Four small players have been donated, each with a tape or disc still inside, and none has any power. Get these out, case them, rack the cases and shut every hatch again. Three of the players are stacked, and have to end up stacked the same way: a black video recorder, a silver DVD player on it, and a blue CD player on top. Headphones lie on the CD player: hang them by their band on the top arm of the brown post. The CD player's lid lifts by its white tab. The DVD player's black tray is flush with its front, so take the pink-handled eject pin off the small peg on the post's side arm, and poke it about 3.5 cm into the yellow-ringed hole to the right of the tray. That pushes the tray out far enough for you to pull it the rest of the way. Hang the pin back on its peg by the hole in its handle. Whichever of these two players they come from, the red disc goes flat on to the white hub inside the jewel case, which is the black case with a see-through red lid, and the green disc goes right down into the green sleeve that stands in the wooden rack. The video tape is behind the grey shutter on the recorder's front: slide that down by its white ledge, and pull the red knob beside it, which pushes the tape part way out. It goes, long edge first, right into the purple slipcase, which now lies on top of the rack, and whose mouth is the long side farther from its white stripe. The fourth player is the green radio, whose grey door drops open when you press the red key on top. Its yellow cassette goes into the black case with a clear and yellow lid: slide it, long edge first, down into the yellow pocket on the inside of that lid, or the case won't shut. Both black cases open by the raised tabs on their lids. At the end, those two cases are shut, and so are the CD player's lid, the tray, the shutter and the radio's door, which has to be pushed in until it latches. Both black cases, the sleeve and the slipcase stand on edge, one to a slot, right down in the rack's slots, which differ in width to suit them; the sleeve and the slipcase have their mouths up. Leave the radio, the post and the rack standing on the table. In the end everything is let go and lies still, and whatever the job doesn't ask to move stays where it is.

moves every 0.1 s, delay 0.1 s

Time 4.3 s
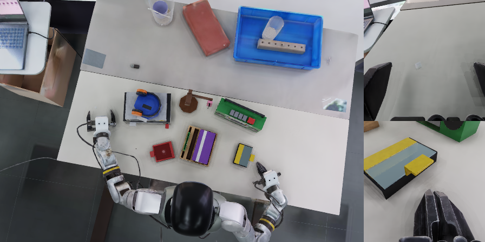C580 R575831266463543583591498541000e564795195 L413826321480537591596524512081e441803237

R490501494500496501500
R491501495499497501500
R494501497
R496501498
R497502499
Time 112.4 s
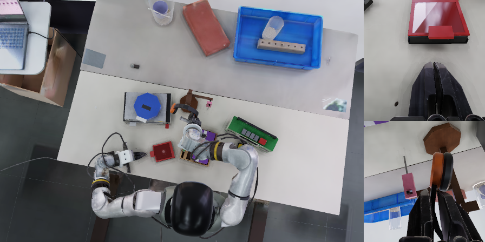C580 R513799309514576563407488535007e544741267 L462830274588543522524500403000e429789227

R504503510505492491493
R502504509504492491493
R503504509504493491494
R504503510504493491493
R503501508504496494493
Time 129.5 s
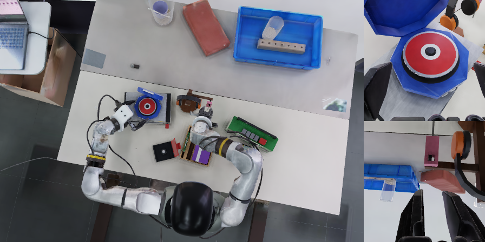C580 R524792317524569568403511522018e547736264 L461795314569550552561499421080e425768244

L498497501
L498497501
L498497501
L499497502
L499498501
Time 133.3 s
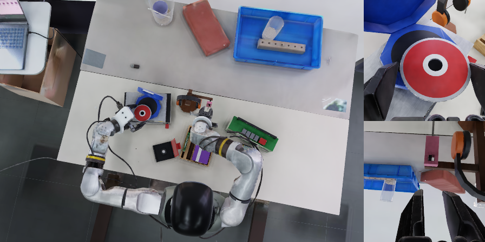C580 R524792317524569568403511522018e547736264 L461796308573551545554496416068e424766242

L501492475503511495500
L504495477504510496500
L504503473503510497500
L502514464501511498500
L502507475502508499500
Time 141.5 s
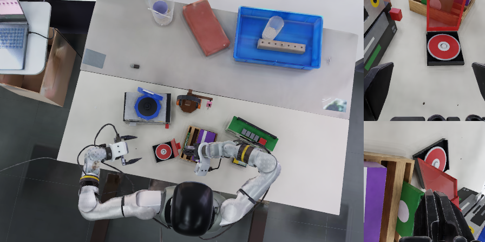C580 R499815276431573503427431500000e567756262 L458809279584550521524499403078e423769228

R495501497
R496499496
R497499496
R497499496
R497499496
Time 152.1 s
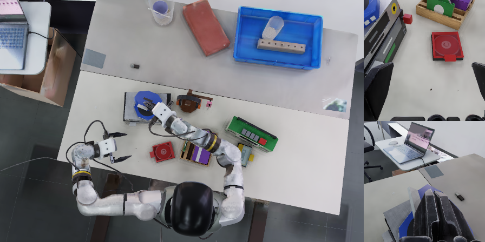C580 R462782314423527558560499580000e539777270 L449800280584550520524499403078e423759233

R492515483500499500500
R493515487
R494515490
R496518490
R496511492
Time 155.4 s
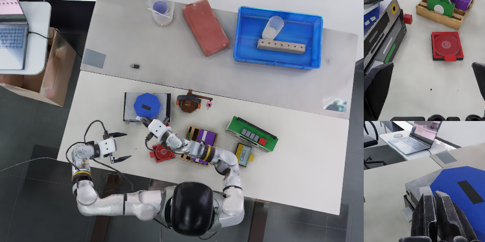C580 R461795305423529557558496581005e542786266 L449800280584550520524499403078e423759233

R515479489506486496500
R515484489508481494511
R514487487508480494508
R516491488508480493513
R517493488509480492510
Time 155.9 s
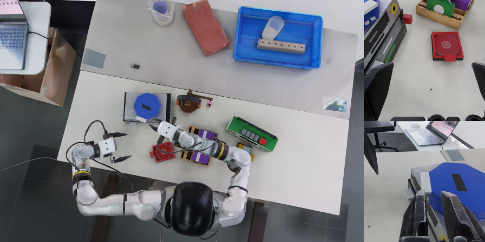C580 R469793301415535539537486592019e551781267 L449800280584550520524499403078e423759233

R518493488509480492513
R519494488509480491509
R519496487509480491513
R520497487509480490510
R521497488509480490513
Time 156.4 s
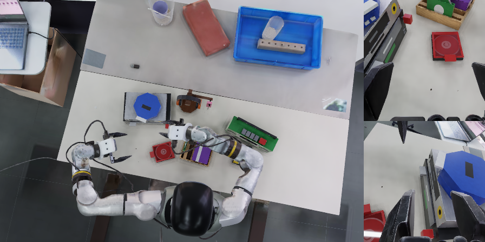C580 R479795296413547518505473596039e560774265 L449800280584550521524499403078e423759233

R522497488509481490509
R524498491509482490513
R524499490509481489510
R523499491509481489513
R524500491508482488509
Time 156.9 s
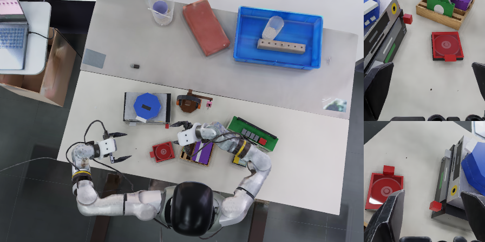C580 R490797290421561498472467590060e565770264 L449800280584550521524499403078e423759233

R524500492508482488513
R525501492508482488509
R525501493507482488511
R525502494507483488507
R525503494507483487500
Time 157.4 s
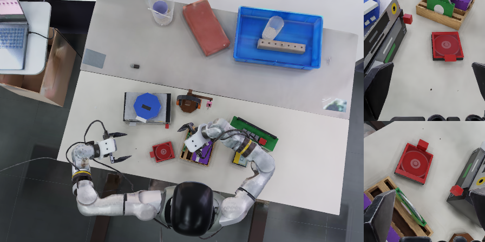C580 R502801285439578483440470574078e566766263 L449800280584550521524499403078e423759233

R524504494507482487500
R524505495507482487500
R523506495506482487500
R521509495506482487500
R520511497506483486500e495487504
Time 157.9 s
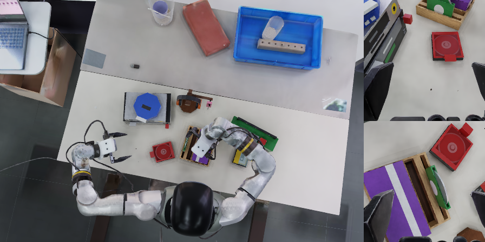C580 R512805281461589475419480555078e566764263 L449800280584550521524499403078e423759233

R517513498505484487500e493486505
R515513499504486488500
R511514498502489491500
R508510500503491493500
R505507502503493495500e494490504
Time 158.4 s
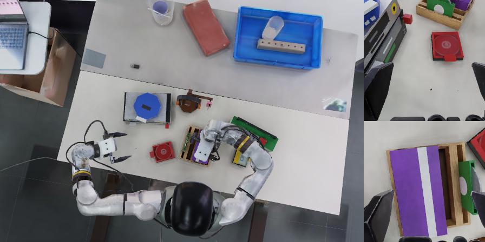C580 R518812280482595474407493537078e563762265 L449800280584550521524499403078e423759233

R504505502503494496500e493488504
R503505502502495497500
R502506500501496498500
R502505502502496497500
R502503502502496497500e493491503
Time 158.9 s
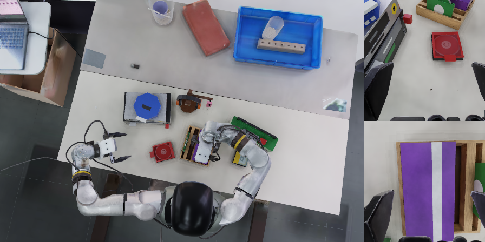C580 R520816279493596475404501529078e560760267 L449800280584550521524499403078e423759233

R500501502e495491502
R500498503
R499498501
R498496502
R497496502
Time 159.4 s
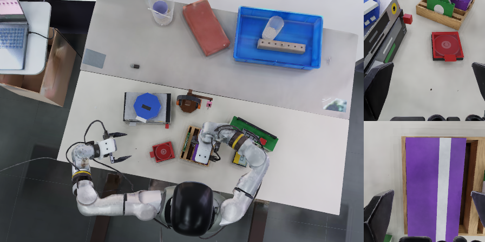C580 R521817279496597476404503526078e559759267 L449800280584550521524499403078e423759233

R498496502
R499497501
R499498501
hold
hold
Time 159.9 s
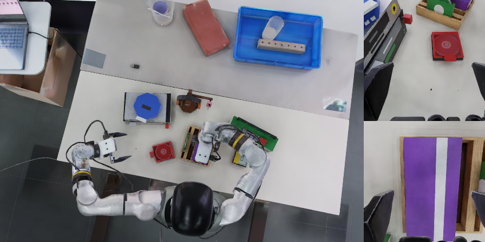C580 R521816280494597476404501527078e559759267 L449800280584550521524499403078e423759233

hold
R499507498
R498512497500501501500
R499515496
R501513497
R501511497
R501511497
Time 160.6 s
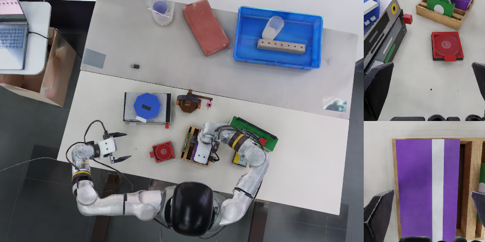C580 R519820279491597476404499529078e559760267 L449800280584550521524499403078e423759233

R502511497
R502510497e497500502
R502510497e497500502
R502510497
R501507498
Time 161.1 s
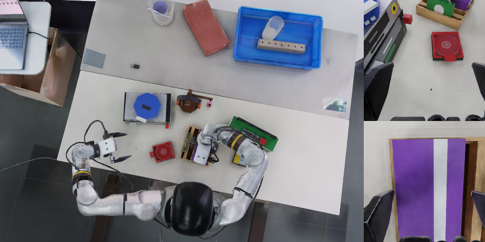C580 R519823278492597476404499529078e559761268 L449800280584550521524499403078e423759233

R502505498
R503504498
R503503499
R503503499499500499494
R503503499499500499494
R502502499500499499488
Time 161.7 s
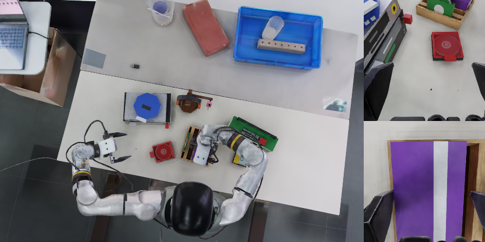C580 R519824278492596475404499529073e558761268 L449800280584550521524499403078e423759233

R501501500500500499488
R500501500500500499488
R500500500500500500488
R500501500500500500494
R500500500500500500494
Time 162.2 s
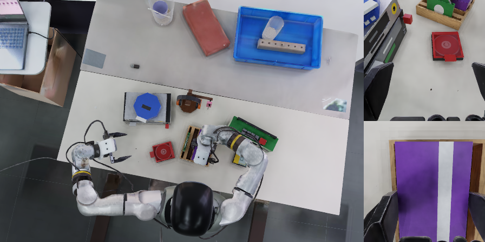C580 R520824278493597475404500528064e558761268 L449800280584550521524499403078e423759233

R500500499500500500494
R500500499500500500504
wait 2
R500491500
R500482500
R500476501498505503500
R497474500496511506500
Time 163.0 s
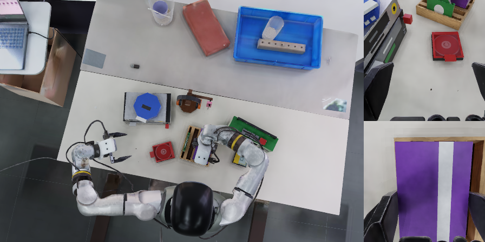C580 R521821278493597476405501530064e560759267 L449800280584550521524499403078e423759233

R496479500494516509500
R495483500494518510500
R495486501493520511500
R495487501493520511500
R495487502493520512500 L509500502505505502500
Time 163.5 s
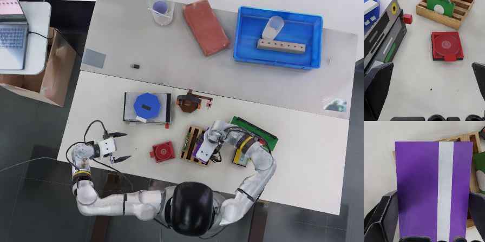C580 R521814279474592472419495558064e566757263 L449800281584550521524500403078e424759234

R495487503493520512500 L518499504511511504500
R495487504493520512500 L526499505515516505500
R496487504493520512500 L528500504516517506500
R496486505494520512500 L528501502515517506500
R497486506494521511500 L528501501515517506500
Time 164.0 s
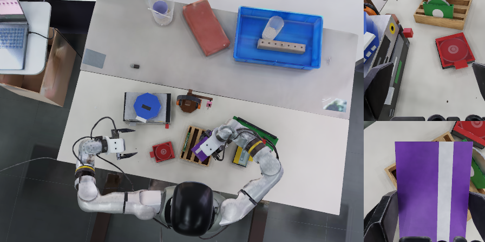C580 R522811280454585473439492579064e571757259 L458799284583553516505521402078e424759237

R497486506493521512500 L528501501515516506500
R497486506493521512500 L528503500514516507500
R497486507493520512500 L528503500514516507500
R497485507494519512500 L528503500514515508500
R498486508494520512500 L527503500515515508492
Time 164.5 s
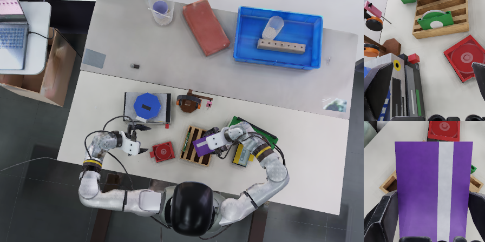C580 R522807282435574483471496595064e576757253 L472798286581558509477546414076e424762241

R499485509494520513500 L527502500516515508492
R499485510494520513500 L528501500516515508491
R499486511494520513500 L528500500517514508495
R500486512494521513500 L528500500517514508493
R501486512494520513500 L528499500518514508495
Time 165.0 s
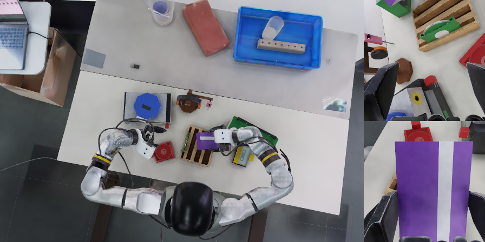C580 R523804286422563497498503600064e579757249 L483798286577564508457560433064e425768245

R502486513494520513500 L528498500519514508493
R503486513494520512500 L527499499518513508495
R504486513494520513500 L527500499518513508493
R505486513494521513500 L527499499519513508495
R505487513494520513500 L528498499520513508494
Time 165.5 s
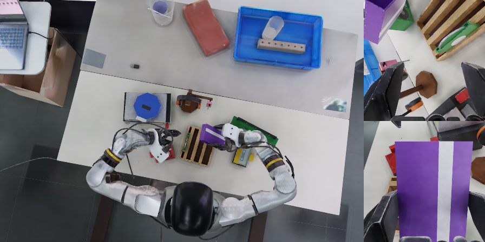C580 R526800291415550518530517594064e581757243 L496797287572569511438570465053e429773254

R505487513495520513500 L528498499520513508500
R505487513495520513500 L527498499520512507493
R506487513495520513500 L527498499520511507495
R507486513495520514500 L527497499521511507494
R508487513495520514500 L528496499522512507500
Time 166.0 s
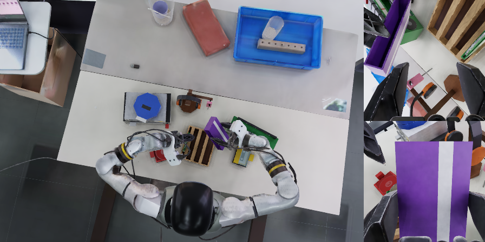C580 R529798295416540537551531580064e583758239 L507796286568571517428570494045e436777263

R508487513495520514500 L528497499522511507500
R509487513495520514500e503504489 L528497499522511507500
R509487512495519513500e503505489 L527497499521510506500
R508485512497516511500 L524497500518509505500
R505484511499513509500 L520496500516507504500
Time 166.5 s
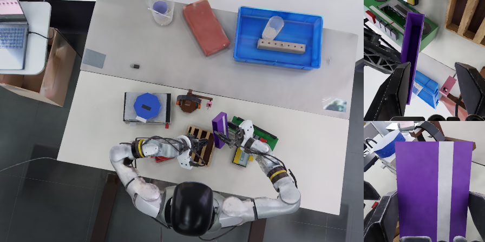C580 R534795300424531557565550558064e584759235 L520796285565571527424559527043e447778272

R503489507500508506500 L511497502510503503500
R502492504501504503500 L510497502509503502500
R501493503502502502500 L511496502509503501500
R501494503 L512494501509503501500
R501494503 L511495502509503501500e509492507
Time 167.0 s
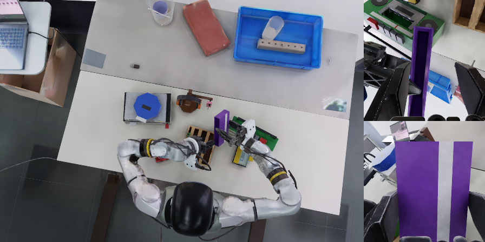C580 R534794301426530561566552554064e584759235 L524796285563571531423553536043e452778275

R501494503 L510495502508503501500e509491506
R501495502 L511495501508503501500
R501497501 L511495501507503500500
L508495501506502500500
L504495502505501499500
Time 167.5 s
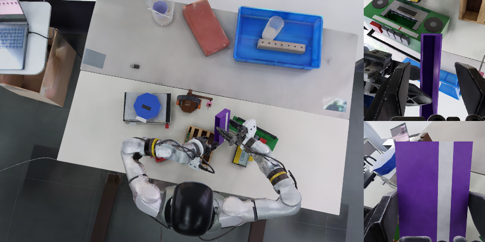C580 R534793301427528562566552555064e584759234 L527796285563570533424549542043e455777277

L503494501504501499500
L503494500503501499500
L503494500503501499500
L503494500503501499500
L502495500
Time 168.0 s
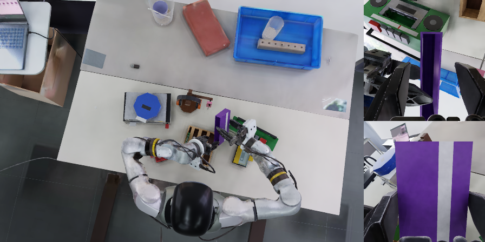C580 R534793302427528562566552555064e584759234 L527795286563569535424548543043e455776277

L501497499
L501498499
hold
hold
hold
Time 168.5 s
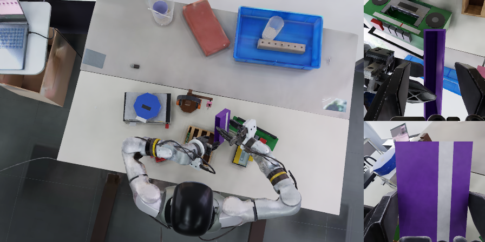C580 R534793301426528562566552555064e584759234 L528795286563569536424548544043e456776277

hold
L505505503
L509509506
L510511508500501500500
L505509507
L504508505
L505507504
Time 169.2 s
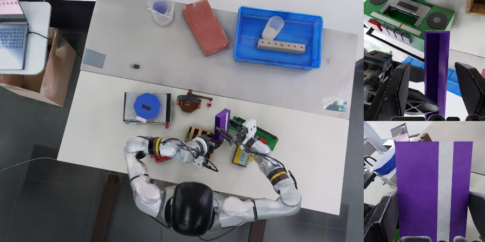C580 R534793301426528562566552555064e584759234 L531798288564568535425548545043e458777277

L505507504
L505507503
L505507503
L505507503
L502506503
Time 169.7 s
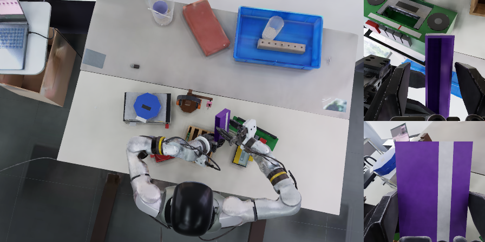C580 R534793301426528562566552555064e584759234 L533800289564568535425548545043e460778278

L501504502
L500502500
L499502500
L499502500499500500494
L499502500499500500494
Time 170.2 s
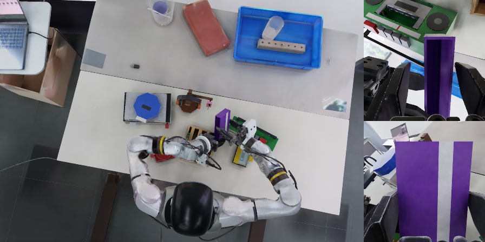C580 R534793301426528562566552555064e584759234 L534801289564568535425548545041e460778278

L499502500499500500488
L499501500500500500488
L500500500500500500488
L500500500500500500488
L500500500500500500488
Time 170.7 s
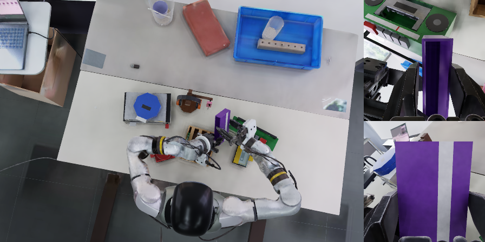C580 R534793301426528562566552555064e584759234 L534801289564568535425548545024e460779278

L500500500500500500488
L500500500500500500494
L500500500500500500494
L500500500500500500494
L500500500500500500504
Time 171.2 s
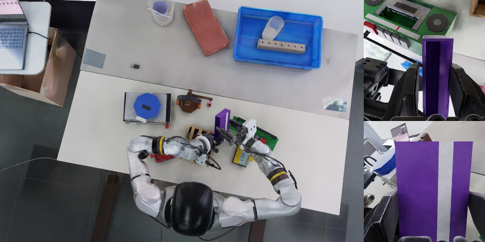C580 R534793301426528562566552555064e584759234 L534801289564568535425548545024e460779278

hold
hold
R500500500500500500515
R500500500500500500515
R500500500500500499510
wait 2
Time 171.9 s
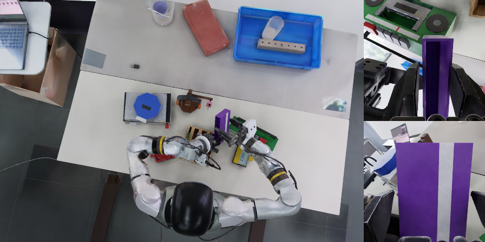C580 R534793302427528562566552555077e584758233 L534801289564568535425548545024e460779278

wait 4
R510497491
R519493483
R526491476 L496503496494501506500
R526492474499498501500 L492506491488502511500
R517497482 L493505490489503510500
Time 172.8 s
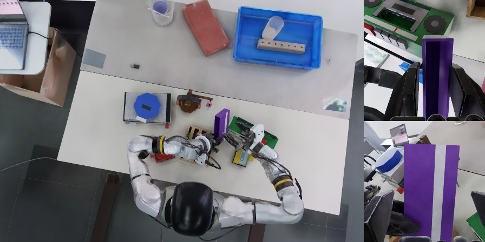C580 R544788294427528562567549556077e584753226 L532802288559575529421545542024e460777278

R522499486498499500500 L494505490490502508500
R529500488499499498500 L493504491490502508500
R542501486499500496500 L492504490489503510500
R529503490499500497500 L495503493492502507500
R516504494 L493505490489502509500
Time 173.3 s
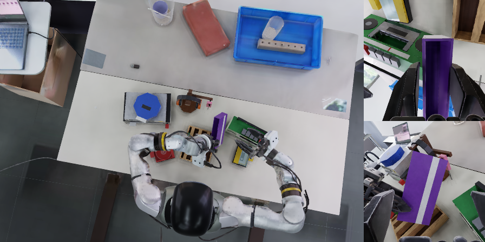C580 R554786290426529561566548558077e583750222 L529804285550585517417542538024e462774279

R506504497 L489508486486503513500
R505505498 L486509482483503516500
R504505498 L486509480482503517500e508482504
R504505498 L487509480482502516500e508481504
R502504499 L488509482484502514500
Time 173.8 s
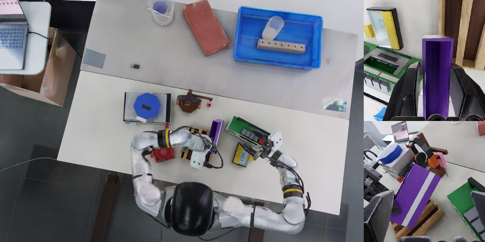C580 R555787289426530561567548557077e583750221 L524807278531595495411531532024e465770281

R502502500 L490510484486501511500
L492507487490501509500
L495505490492500507500e506487501
L496504491493500506500e506484501
L496504492493500506500
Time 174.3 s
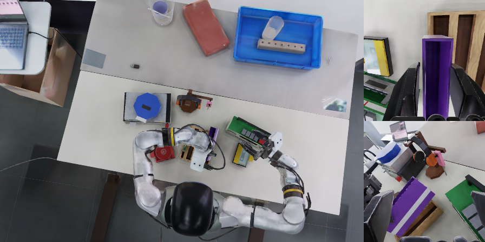C580 R556788289427530561567548556077e583750221 L522809274520597484408525530024e468767281

L496506491493500506500
L497504491493500505500
L497502495496500504500
L498500497497500502500e503490500
Le502489500
